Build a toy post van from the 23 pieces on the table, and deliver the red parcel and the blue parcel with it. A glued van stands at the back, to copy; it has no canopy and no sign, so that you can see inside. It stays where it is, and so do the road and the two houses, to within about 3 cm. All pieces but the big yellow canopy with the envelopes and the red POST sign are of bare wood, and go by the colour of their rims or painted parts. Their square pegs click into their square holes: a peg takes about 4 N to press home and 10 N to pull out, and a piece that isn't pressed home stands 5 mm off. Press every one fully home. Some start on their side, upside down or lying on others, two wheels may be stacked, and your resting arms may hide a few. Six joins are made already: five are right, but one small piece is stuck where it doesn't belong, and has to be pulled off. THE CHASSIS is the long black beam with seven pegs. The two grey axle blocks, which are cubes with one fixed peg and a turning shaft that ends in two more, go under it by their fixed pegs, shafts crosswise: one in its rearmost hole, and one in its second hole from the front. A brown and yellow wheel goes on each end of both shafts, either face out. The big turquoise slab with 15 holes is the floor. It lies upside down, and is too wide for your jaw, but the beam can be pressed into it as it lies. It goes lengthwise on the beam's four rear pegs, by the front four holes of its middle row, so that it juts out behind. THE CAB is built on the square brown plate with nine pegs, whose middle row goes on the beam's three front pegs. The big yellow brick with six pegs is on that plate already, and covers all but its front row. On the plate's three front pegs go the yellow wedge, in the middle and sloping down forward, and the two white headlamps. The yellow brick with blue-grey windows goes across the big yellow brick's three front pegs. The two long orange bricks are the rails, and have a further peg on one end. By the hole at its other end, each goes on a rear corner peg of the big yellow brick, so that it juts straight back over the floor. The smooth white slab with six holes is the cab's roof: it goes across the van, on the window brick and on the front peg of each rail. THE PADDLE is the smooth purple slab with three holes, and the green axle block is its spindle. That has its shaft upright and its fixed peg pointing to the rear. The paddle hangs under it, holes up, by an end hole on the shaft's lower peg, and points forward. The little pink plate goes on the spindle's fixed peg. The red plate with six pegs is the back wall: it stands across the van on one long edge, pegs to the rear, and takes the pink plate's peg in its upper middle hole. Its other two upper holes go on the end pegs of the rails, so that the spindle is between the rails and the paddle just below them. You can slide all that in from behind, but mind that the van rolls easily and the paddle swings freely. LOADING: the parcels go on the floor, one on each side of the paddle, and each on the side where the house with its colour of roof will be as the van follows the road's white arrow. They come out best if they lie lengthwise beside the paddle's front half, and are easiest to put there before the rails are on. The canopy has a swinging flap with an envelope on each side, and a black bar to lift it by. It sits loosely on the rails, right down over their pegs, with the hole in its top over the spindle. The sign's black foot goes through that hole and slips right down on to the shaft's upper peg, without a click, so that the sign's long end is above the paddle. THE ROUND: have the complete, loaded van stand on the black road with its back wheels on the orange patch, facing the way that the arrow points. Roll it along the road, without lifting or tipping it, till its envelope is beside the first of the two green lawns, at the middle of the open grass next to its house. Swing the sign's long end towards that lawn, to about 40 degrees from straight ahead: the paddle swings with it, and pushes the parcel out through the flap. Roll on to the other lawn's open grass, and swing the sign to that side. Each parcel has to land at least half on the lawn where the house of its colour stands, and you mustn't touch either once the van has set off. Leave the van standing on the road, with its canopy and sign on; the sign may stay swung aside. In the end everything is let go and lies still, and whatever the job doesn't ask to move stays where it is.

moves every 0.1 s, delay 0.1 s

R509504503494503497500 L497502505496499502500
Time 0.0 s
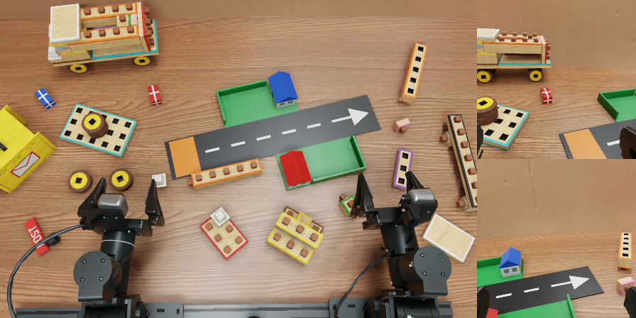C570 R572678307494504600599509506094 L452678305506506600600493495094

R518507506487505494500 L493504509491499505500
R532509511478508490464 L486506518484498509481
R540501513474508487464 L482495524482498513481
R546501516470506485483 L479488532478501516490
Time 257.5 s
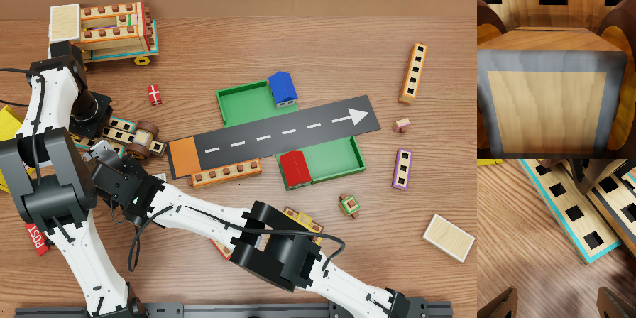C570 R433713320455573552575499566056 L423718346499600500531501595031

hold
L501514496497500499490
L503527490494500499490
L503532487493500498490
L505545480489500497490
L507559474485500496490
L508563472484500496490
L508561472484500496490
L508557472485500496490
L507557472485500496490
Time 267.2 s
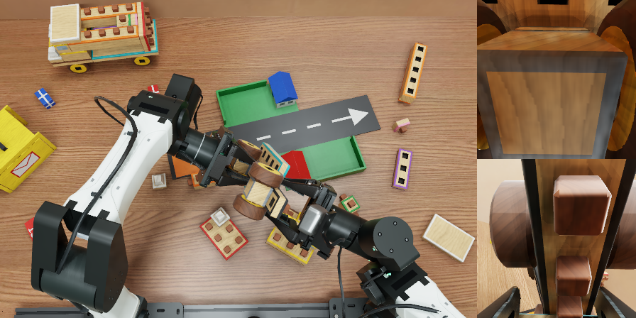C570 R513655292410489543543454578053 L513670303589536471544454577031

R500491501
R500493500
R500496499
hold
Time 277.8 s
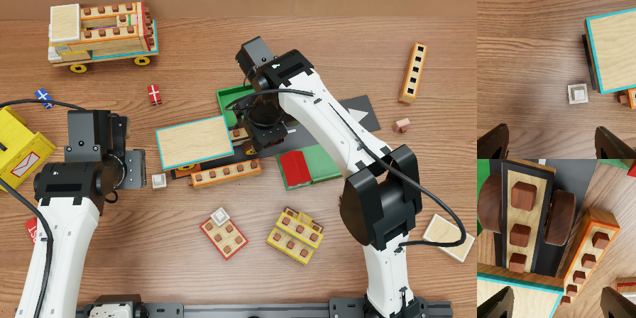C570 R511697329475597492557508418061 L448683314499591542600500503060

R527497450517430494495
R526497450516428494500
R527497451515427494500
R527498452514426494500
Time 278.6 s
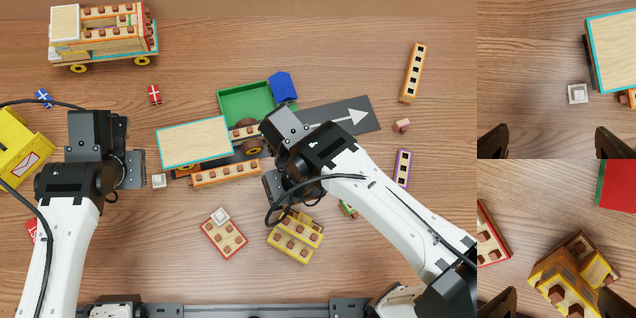C570 R528691294492600497588509546057 L448683314499591542600500503060

R525509462506440492500
R517516475503459493500
R511520486501474494500
R507517493499486495500
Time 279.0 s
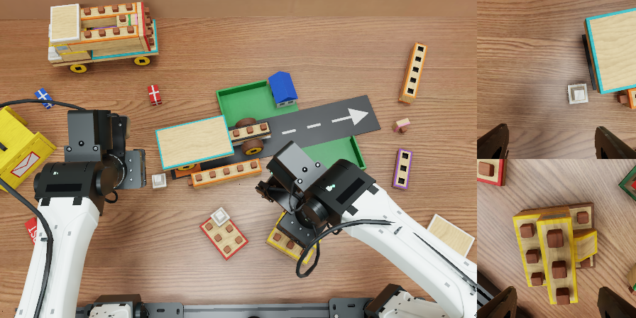C570 R533693284497600500557502582057 L448683314499591542600500503060

R504511497500492497500
R502508498500496498500
R501508498499497498500
R501507498
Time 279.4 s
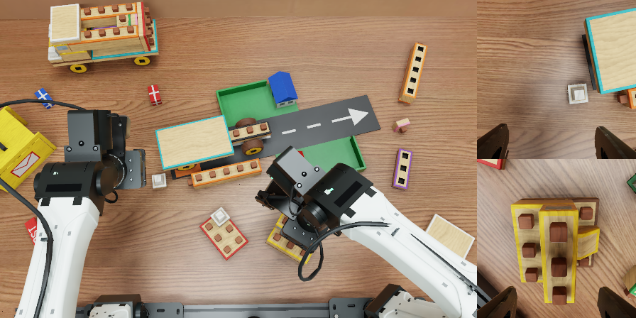C570 R534694284499600500553501585057 L448683314499591542600500503060

R501507498
R501506498
R501505498
R500503499
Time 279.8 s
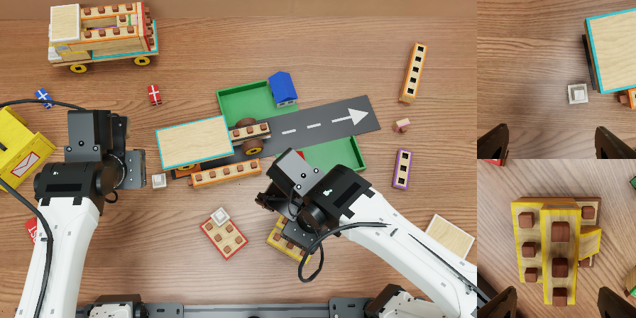C570 R534695284499600500552501586057 L448683314499591542600500503060

R500503500
hold
hold
hold
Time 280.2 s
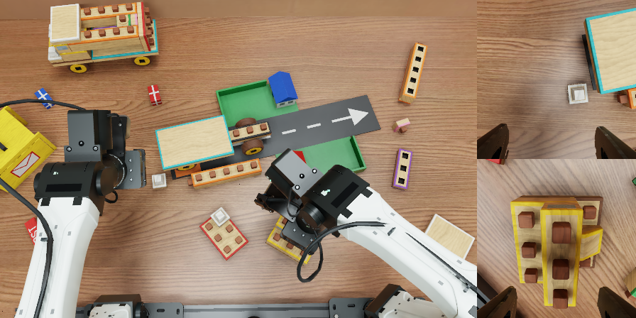C570 R534695284500600499552501586057 L448683314499591542600500503060

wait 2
R499508501501500500500
R498515502
R500514500
R501513499
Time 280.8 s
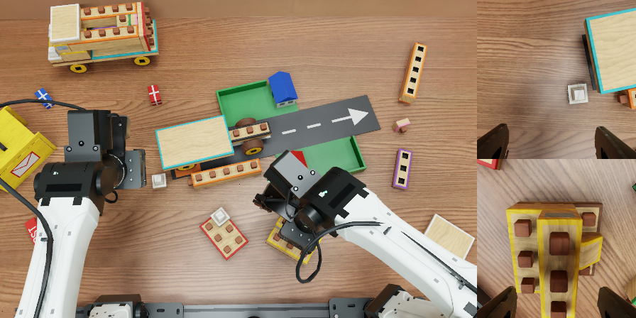C570 R534699284500600500551500586057 L448683314499591542600500503060

R500512499
R501513499
R501511499
R501509499
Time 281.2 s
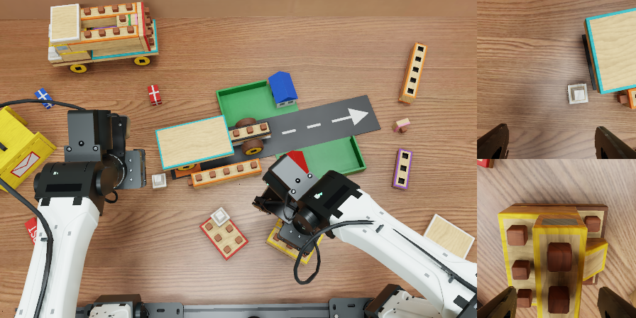C570 R534703284500600500551500586057 L448683314499591542600500503060

R501509499
R501509499
R501509499
R500506499
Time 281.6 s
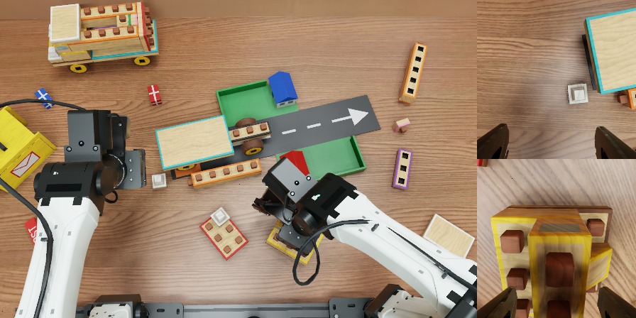C570 R534706284500600500551500586057 L448683314499591542600500503060

R501503499
hold
hold
hold
R500500500500501500460
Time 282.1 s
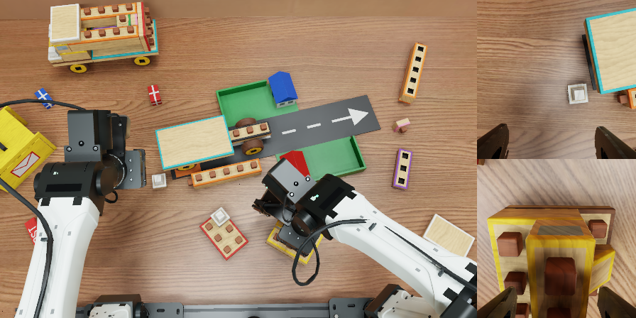C570 R534707284500600500551500586057 L448683314499591542600500503060

R500500500501501500460
R500500500501501500464
R500500499500501500470
R500500500500501500470
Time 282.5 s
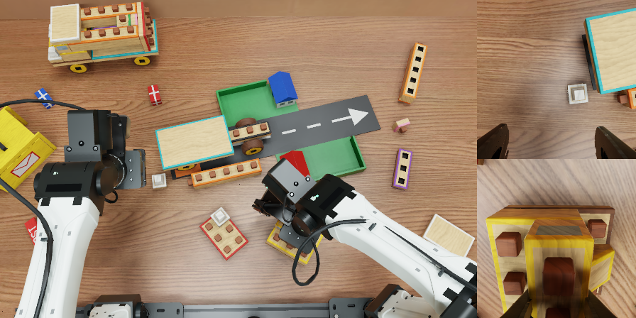C570 R534707284500600500551500586031 L448683314499591542600500503060

R500500500500501500470
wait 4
R500493500
R501486500
R507478506500513500490
R511471514501524501490
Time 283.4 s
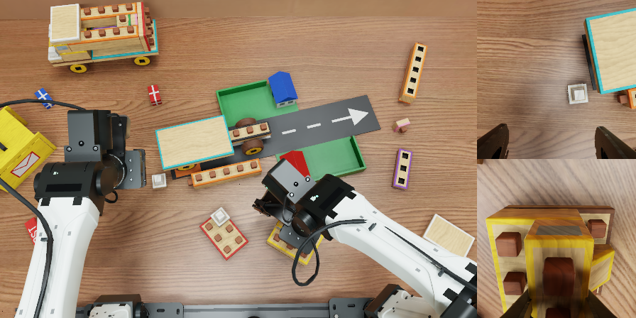C570 R536706283503600497554501584031 L448683314499591542600500503060

R512475525503535503490
R513482531505542504490
R510493523504532503490
R503499516503520503490
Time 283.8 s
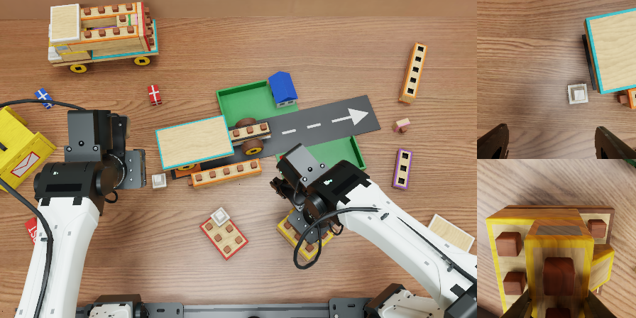C570 R541704288503600497581500559031 L448683314499591542600500503060

R499499511503509503490
R500499506501505502490
R501499502
R501498503
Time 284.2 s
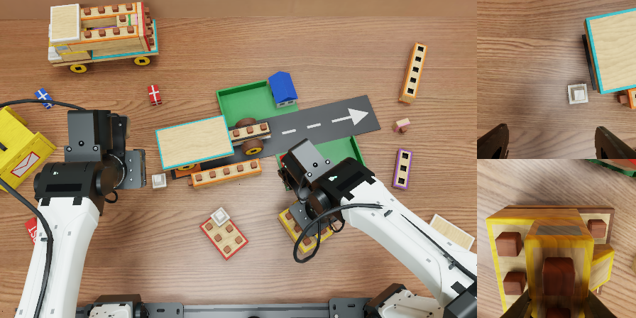C570 R541704290501600499585500553031 L448683314499591542600500503060

R501497503
R500497503
R499497503
R498497502
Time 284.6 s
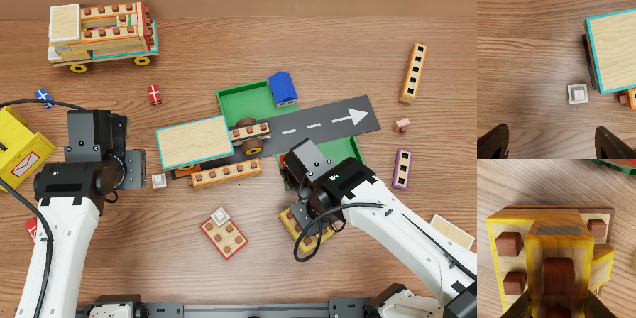C570 R541704290501600499586500552031 L448683314499591542600500503060

R498497502
R498497502
R498497503
R498497502
R498497502
R498500503
R498504503
R499505502500499501490
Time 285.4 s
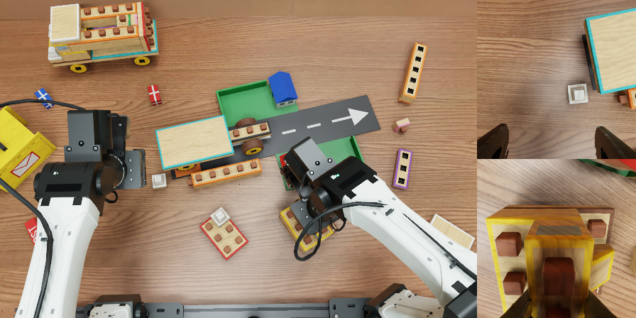C570 R541704291501600500586500552031 L448683314499591542600500503060

R499507501
R501507499
R501508498
R502509496
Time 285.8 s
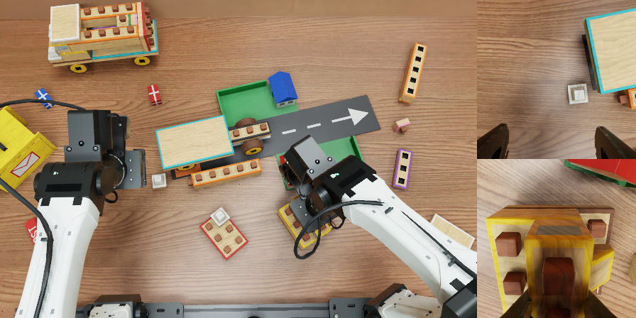C570 R540704293499600501585500552031 L448683314499591542600500503060

R502510496
R503510495
R504510493497500499490
R504509493497500499490
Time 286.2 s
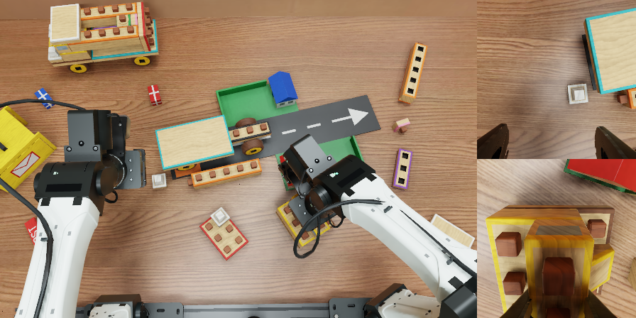C570 R540705293499600502585500552031 L448683314499591542600500503060

R504509493497500499490
R504509493497500498490
R504509493497500498490
R503507494
R502504496
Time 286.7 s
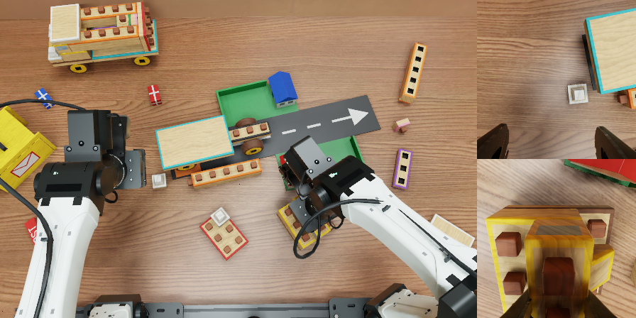C570 R541707292500600499585500552031 L448683314499591542600500503060

R500502498
R500501499
hold
R500501499
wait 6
R500501499500500500532
R500501499500500500532
R500501499500500500525
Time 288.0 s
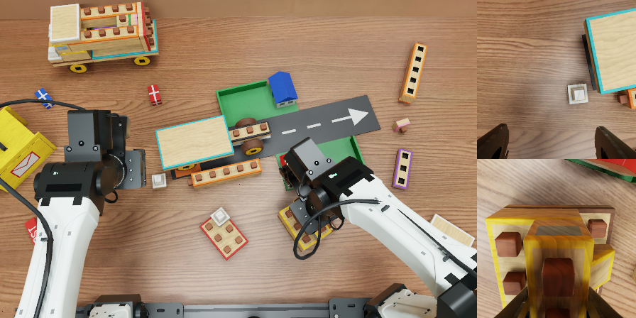C570 R541707291500600499585500552061 L448683314499591542600500503060

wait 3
R500492501
R500485501
R499477502
R497471505
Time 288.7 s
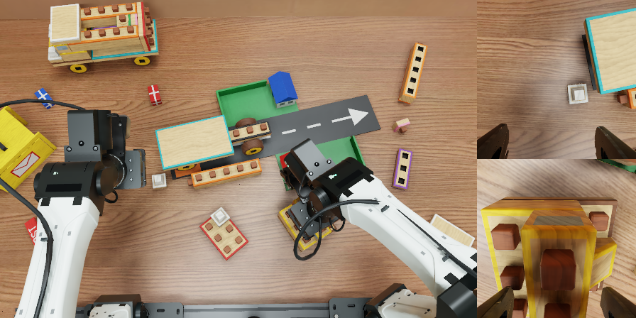C570 R542706290502600496585500552061 L448683314499591542600500503060

R494461507504500503500
R492454506504499503500
R485438506506499504500
R480427505507498504500
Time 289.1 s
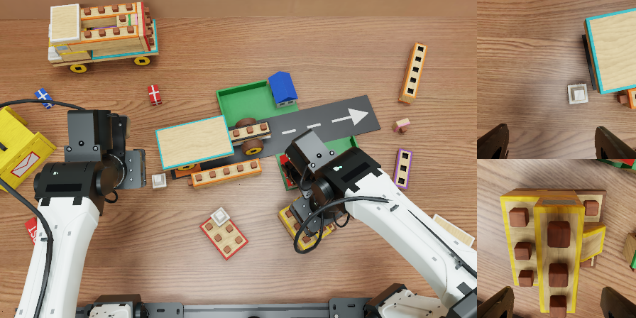C570 R541694290503600495585500553061 L448683314499591542600500503060

R471422505510498505477
R465423505511499506476
R455435504510499505488
R448447503510499505500
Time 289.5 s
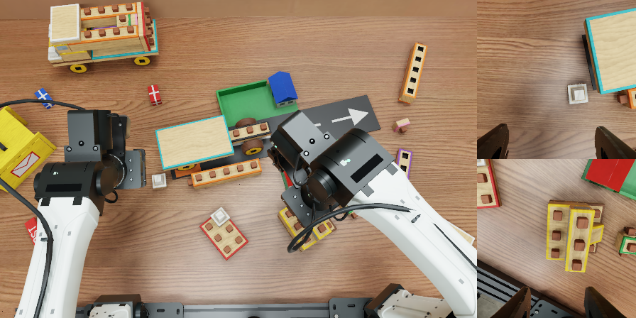C570 R529669290496600504581501558038 L448683314499591542600500503060

R442476502510499505500
R441498502510499506500
R447525503509500505500
R453542504508501505500
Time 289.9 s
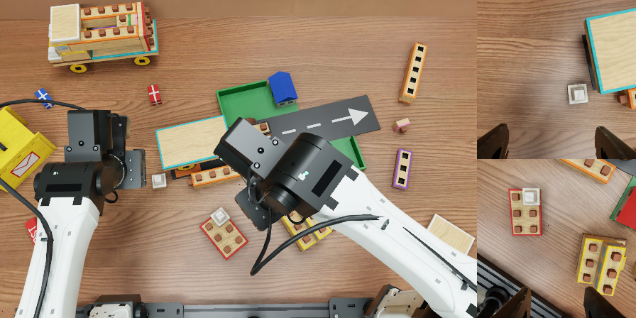C570 R507667291486598514577502564039 L448683314499591542600500503060

R469560501505502501500
R478569500503502499500
R487568500502502498500
R492564501501502497500
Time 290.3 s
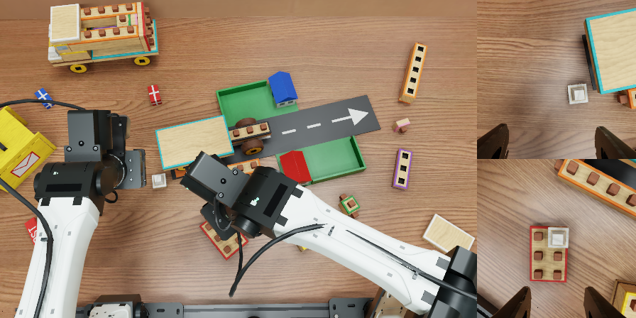C570 R495689291481596518576503565038 L448683314499591542600500503060

R498547502501502497500
R501532503501502497500
R502514503501502498500
R501506503502502498500
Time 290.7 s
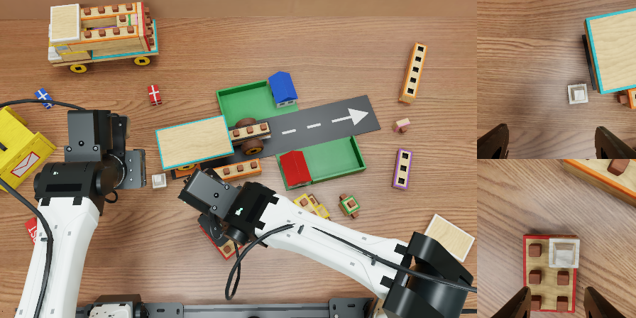C570 R494701291482597517577503564038 L448683314499591542600500503060

R502503503
R502502503
R502502503
R502502503
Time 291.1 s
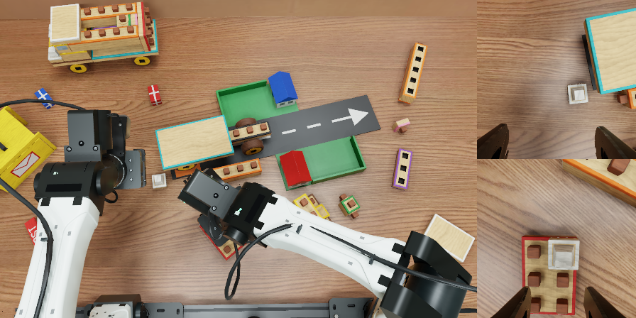C570 R494701291482597518577502564038 L448683314499591542600500503060

R501502502
hold
hold
hold
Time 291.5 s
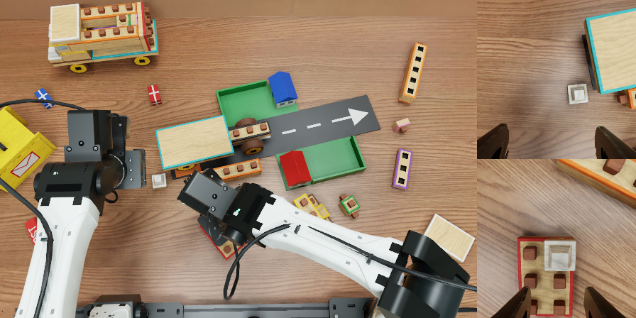C570 R495702292484597519578500563038 L448683314499591542600500503060

hold
R498508502
R497514504501500500500
R500515502
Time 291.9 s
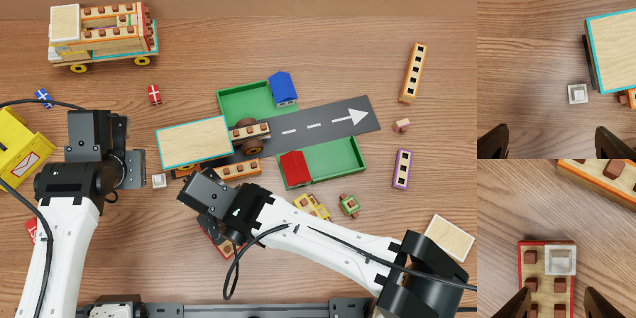C570 R493704293483596521578501563038 L448683314499591542600500503060

R502514502
R500511504
R500511505
R501511504
